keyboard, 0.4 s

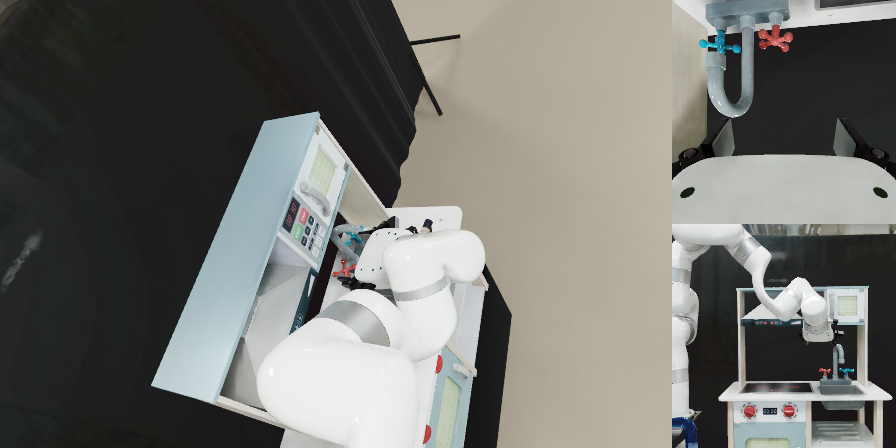R -330 705 454, -80 42 42, -46 0 -89, 89. Camera 888, -38 73 57, 89 46 0

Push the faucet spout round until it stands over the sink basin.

esc
